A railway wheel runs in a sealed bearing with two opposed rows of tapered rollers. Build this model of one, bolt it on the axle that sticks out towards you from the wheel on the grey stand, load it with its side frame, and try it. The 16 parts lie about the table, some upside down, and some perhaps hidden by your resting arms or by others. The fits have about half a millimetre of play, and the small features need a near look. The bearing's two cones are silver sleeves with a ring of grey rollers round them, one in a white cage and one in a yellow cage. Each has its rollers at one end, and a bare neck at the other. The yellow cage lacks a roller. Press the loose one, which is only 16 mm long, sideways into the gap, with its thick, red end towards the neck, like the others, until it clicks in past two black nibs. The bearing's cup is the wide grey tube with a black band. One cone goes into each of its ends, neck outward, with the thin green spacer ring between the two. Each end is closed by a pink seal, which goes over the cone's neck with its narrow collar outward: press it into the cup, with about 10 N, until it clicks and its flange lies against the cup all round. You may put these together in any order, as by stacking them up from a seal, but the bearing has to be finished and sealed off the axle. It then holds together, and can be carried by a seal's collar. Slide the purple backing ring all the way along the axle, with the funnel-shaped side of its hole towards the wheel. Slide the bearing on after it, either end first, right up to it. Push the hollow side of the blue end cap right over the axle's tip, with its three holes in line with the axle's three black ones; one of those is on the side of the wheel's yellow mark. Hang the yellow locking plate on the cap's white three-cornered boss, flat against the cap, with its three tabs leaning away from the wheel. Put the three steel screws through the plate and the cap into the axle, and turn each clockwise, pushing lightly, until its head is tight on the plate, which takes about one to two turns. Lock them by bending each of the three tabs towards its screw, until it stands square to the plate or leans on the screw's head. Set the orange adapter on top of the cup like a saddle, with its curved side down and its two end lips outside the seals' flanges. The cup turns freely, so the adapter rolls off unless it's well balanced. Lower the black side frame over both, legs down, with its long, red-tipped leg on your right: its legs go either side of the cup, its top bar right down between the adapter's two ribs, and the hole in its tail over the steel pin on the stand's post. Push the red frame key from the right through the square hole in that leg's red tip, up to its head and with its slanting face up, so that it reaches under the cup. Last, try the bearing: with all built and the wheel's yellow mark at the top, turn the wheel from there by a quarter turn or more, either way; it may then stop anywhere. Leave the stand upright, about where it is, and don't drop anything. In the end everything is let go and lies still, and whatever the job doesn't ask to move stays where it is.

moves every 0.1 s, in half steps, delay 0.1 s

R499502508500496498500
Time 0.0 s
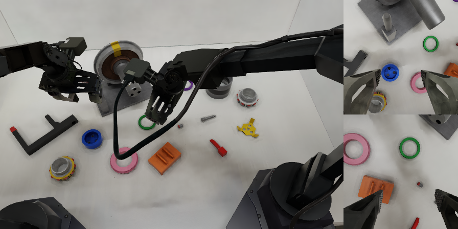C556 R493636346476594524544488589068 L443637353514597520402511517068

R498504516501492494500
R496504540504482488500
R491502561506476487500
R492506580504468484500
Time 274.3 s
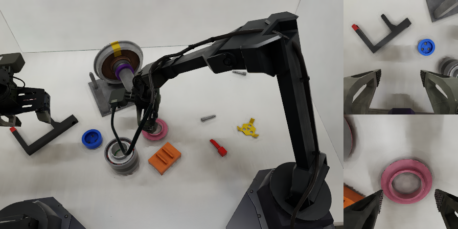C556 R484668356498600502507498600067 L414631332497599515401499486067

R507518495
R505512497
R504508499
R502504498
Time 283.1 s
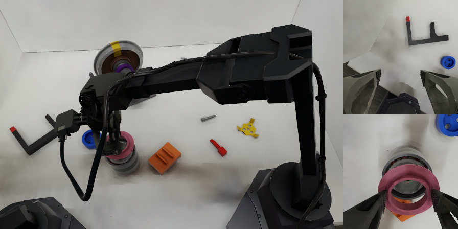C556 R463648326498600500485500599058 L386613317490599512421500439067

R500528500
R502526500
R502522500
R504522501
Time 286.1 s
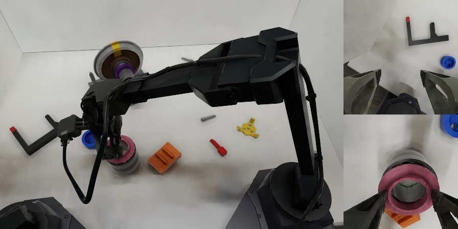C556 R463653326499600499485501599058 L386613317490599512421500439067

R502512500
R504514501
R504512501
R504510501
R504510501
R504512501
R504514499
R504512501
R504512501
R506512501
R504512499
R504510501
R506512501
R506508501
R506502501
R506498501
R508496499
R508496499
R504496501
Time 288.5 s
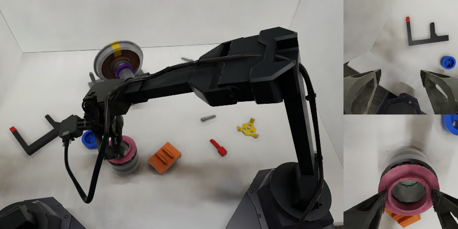C556 R464653326500600498485502599057 L386613317490599512421500439067

R498494502
R498492502
R500494502
R497494504
R498494502
R498496502
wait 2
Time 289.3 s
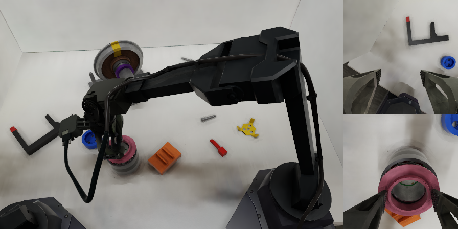C556 R464653326500600498485502599057 L386613317490599512421500439067

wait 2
R500500502
R499500504
R499500504
R501500504
hold
R499502504
R500506502
R500508502
R500512500
R500512498
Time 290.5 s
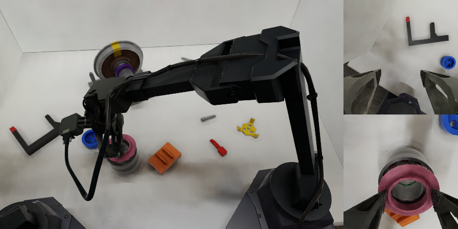C556 R464653327499600498486502599057 L386613317490599512421500439067

R501514496
R503514494
R503514494
R503514494
R503514494
R503514494
R503512496
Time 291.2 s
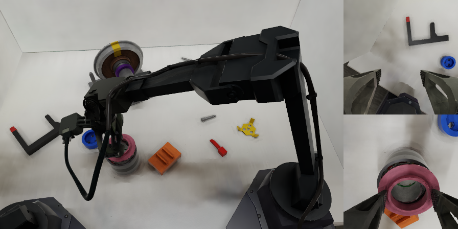C556 R463653327498600499486501599057 L386613317490599512421500439067

R505512495
R505510497
R503510496
R503510496
R503510496
R503510496
R503510494
R505510497
R505510497
R503510496
R503510496
R503506496
R505504497
R505500495
R505496495
R503496492
R503494492
R503496492
R501496494
R501496494
R503496494
R501496496
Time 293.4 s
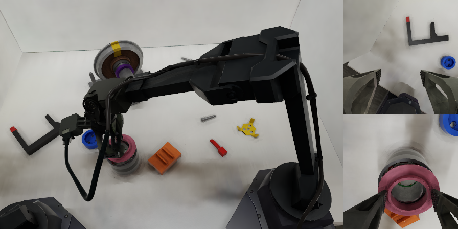C556 R464653326500600498485502599057 L386613317490599512421500439067

R500496498
R500496500
R498494500
R500496502
R500496502
R500496502
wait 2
R498496500
R498498500
R500502502
R498506500
R498510500
R498512500
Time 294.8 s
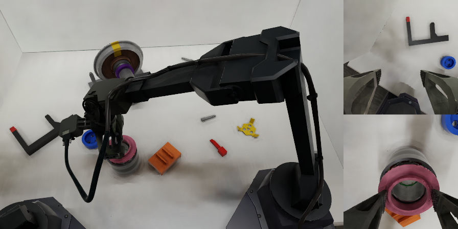C556 R464653326500600498485502599057 L386613317490599512421500439067

R500514500
R500510500
R500510498
R500510500
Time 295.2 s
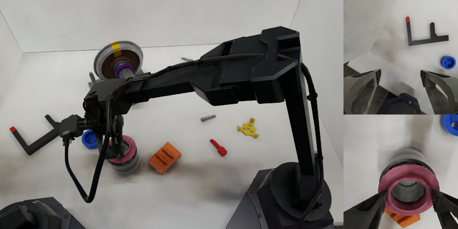C556 R464653326499600498485501599057 L386613317490599512421500439067

R500510500
R500510500
R502510498
R502506500
R500504500
hold
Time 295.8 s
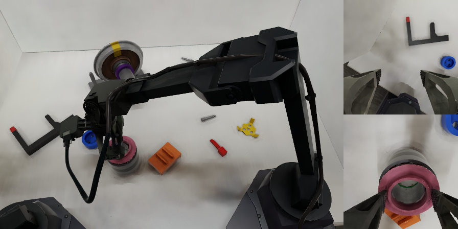C556 R464654326499600498485502599057 L386613317490599512421500439067

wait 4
R498502500
R500504502
R502510500
R502514500500498498490
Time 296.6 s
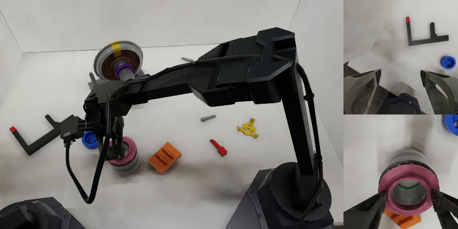C556 R464655326500600498485502599057 L386613317490599512421500439067

R506518499
R509522497499500496490
R514526498499500494490
R519532497497500491490
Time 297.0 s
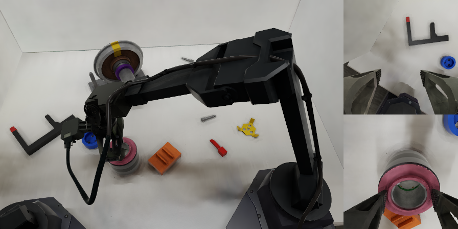C556 R464657326500600499485501599057 L386613317490599512421500439067

R519530495497500491490
R521536493497500491490
R521534493497500491490
R525540494496500489490
R525544494496500489490
R528544492496500487490
R528546492496500487490
R526544492496500489490
R528546492496500487490
R528546492496500487490
R529546492496500487490
R528546492496500487490
R528546490496500487490
R527544494496500489490
R526544492496500489490
R528546492496500487490
R528546492496500487490
R528546492496500487490
R528544492496500489490
R528546492496500487490
R528544492496500489490
R527546494496500489490
R500500500500500500490
R500500500
R502498500
hold
R502496500
R500492500
R500482500
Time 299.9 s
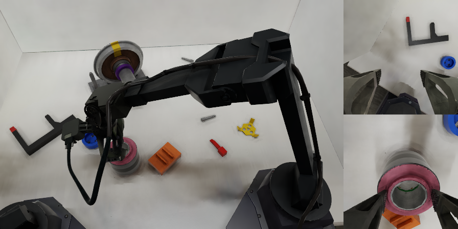C556 R464657326500600499485501599057 L386613317490599512421500439067

R498472502
R498456502
R491438505
R487424506501500506490
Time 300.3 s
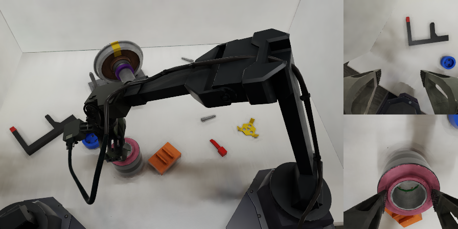C556 R466656325504600497485503599057 L386613317490599512421500439067

R483414507503500509490
R483424506502500510490
R485436506502500510490
R485452504503500509490
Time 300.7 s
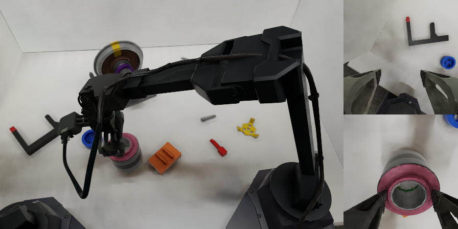C556 R466648326505600497485504599057 L386613317490599512421500439067

R485458506503500509490
R487464506503500509490
R487466506502500510490
R487466506502500510490
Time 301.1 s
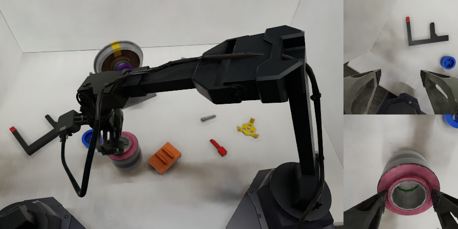C556 R465648326505600497485504599057 L386613317490599512421500439067

R487466506503500509490
R489472504503500507490
R493482503
R496492501
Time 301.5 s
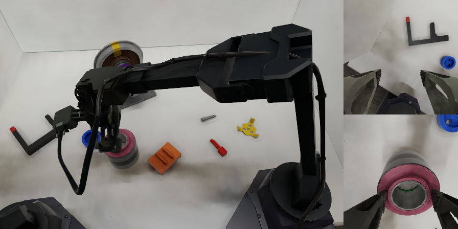C556 R464644326502600498485503599057 L386613317490599512421500439067

R498496502
hold
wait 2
R494502501501498504490
R491506503503496509490
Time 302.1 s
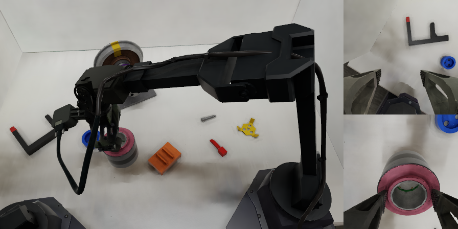C556 R464643326501600498485502599057 L386613317490599512421500439067

R479510503507492519490
R477518505508490526490
R471520504511488532490
R467520503515486535490
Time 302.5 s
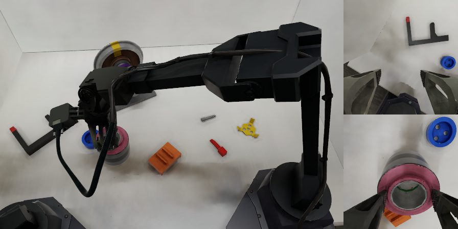C556 R459644328487599503481495598057 L386613317490599512421500439067

R467514503517486537490
R469510501517486537490
R472502498517486537490
R472498496519486537490
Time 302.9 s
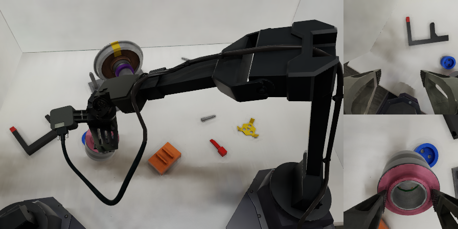C556 R452645330464593510476480595057 L386613317490599512421500439067

R477498492519484537490
R481500489519484537490
R489502492521486536490
R495504495525488534490
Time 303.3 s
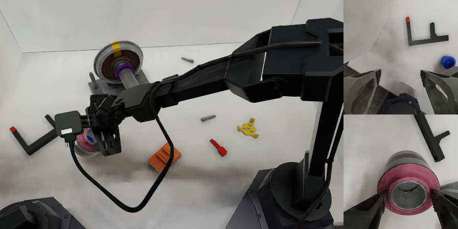C556 R447643330440578517474461588057 L386613317490599512421500439067

R505502505530492531490
R513500510534494527490
R525498522535504524490
R534494529535508520490
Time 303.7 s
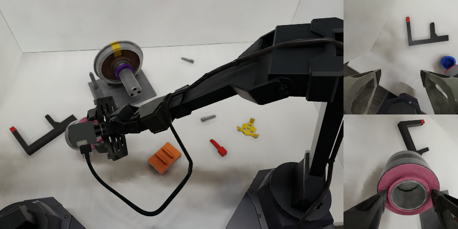C556 R447642332427564526477442578057 L386613317490599512421500439067

R546494533538512514490
R553492536541514510490
R559492537542516506490
R563492536540516502490
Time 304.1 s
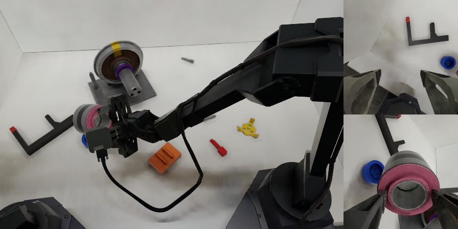C556 R455638340425546547488421560057 L386613317490599512421500439067

R568490535541516498490
R574492533541518496490
R576490532540520492490
R580492530540520490490
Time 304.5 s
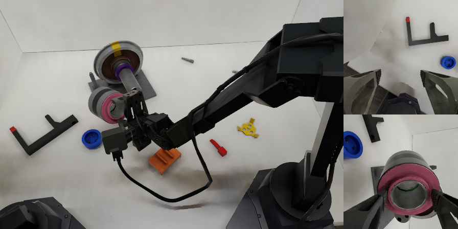C556 R464635347430535562492409541057 L386613317490599512421500439067

R581490525538520488490
R582488523539520486490
R582488519537520483490
R583488515537520481490
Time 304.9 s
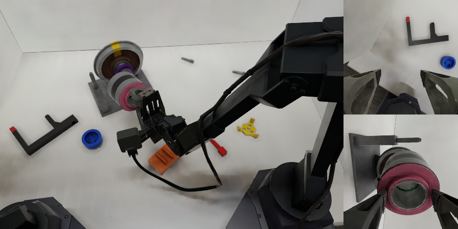C556 R477631352440522577489402519057 L386613317490599512421500439067

R575504511533520481490
R567522510531518480490
R552558502525512482490
R541580498519508483490
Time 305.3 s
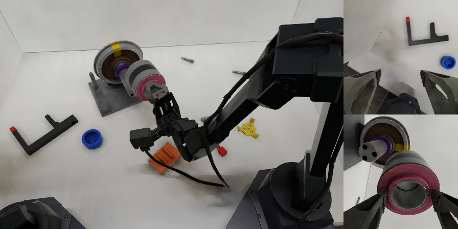C556 R488629356452508587482402499057 L386613317490599512421500439067

R533578495514504486490
R528568492510502487490
R522558491508500489490
R519548493507498493490
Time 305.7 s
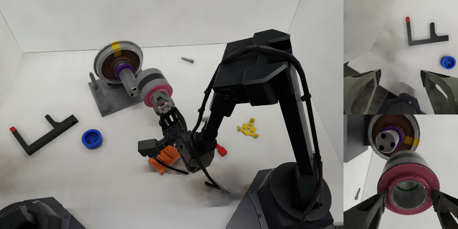C556 R491637356454504589478403493057 L386613317490599512421500439067

R517542493505498493490
R517538493505500493490
R517536493503500494490
R517530494
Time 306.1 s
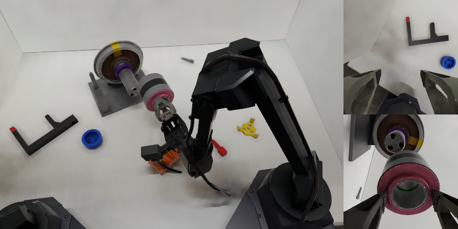C556 R492642356454502589476403490057 L386613317490599512421500439067

R517528493503498494490
R515530492503498494490
R517534493503498492490
R517528493501500494490
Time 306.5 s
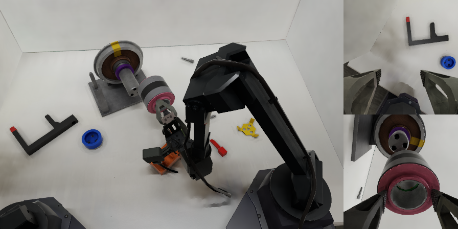C556 R493644355453500588476404488057 L386613317490599512421500439067

R517522494
R515518494
R515518494
R515518494
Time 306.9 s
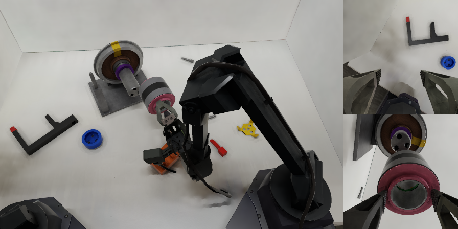C556 R493645355453500588476404488057 L386613317490599512421500439067

R513518494
R513514496
R511508496
R509506497
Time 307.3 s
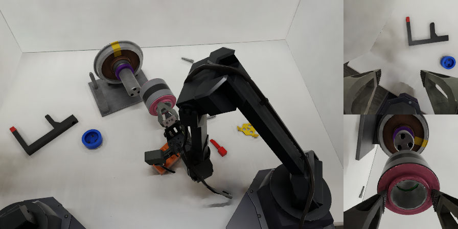C556 R494646355453501588475404487057 L386613317490599512421500439067

R504504499
hold
hold
hold
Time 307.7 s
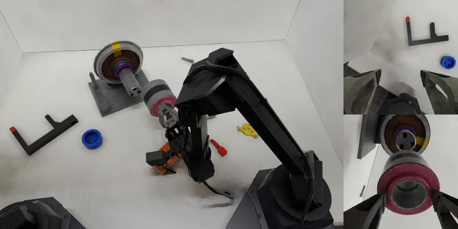C556 R495647355453501588474404488057 L386613317490599512421500439067

hold
R494502499
R486504496
R467510489
R452514485
R456510485
R459508488502498502490
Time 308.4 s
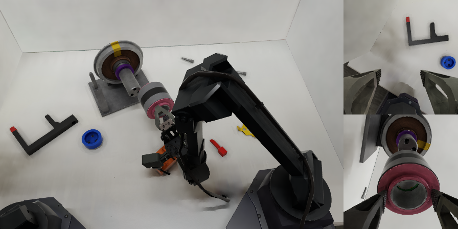C556 R491649353454502589474404488058 L386613317490599512421500439067

R463508492
R465508493
R467506491
R473506494
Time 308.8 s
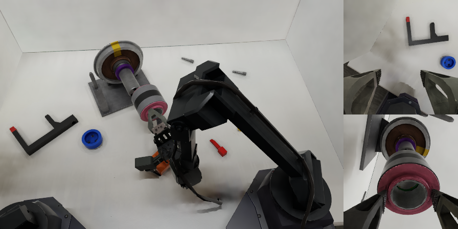C556 R487650352454500589474404487058 L386613317490599512421500439067

R472508496
R470508497
R470502499
R476498500
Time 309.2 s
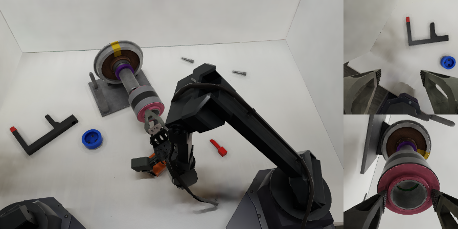C556 R484651352454501589474404487058 L386613317490599512421500439067

R479498503
R484498502
R486498502
R488498502
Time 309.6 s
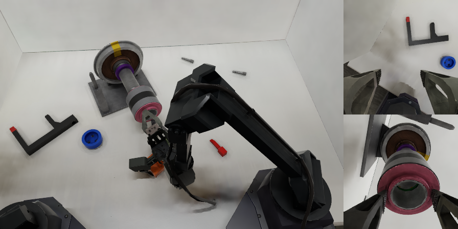C556 R483652352454501589474404487058 L386613317490599512421500439067

R488498502
R490498500
R490498500
R492496501
R494498501
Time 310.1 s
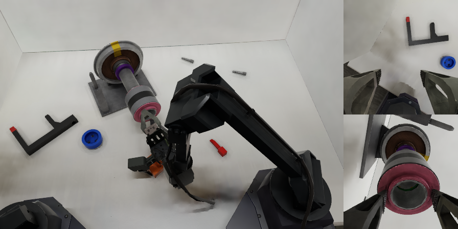C556 R482652352453501588474404487058 L386613317490599512421500439067

R496498501
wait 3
R500498502
R497496506
R495496505
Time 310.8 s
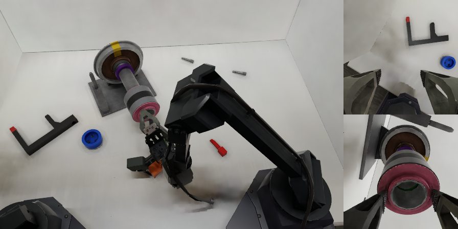C556 R481652353453501588474404487058 L386613317490599512421500439067

R495494509
R497492508
R497494504
R500492502
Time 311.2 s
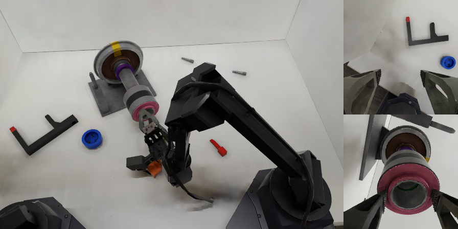C556 R481652353453501588474404487058 L386613317490599512421500439067

R498492502
R498492502
R498492502
R498492502
R498492502
R498494500
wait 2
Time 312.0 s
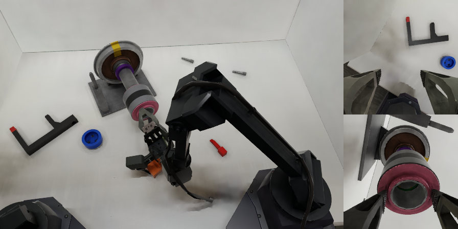C556 R480651354453501588474404487058 L386613317490599512421500439067

hold
hold
R497500506502502500490
R495498509
R496498514
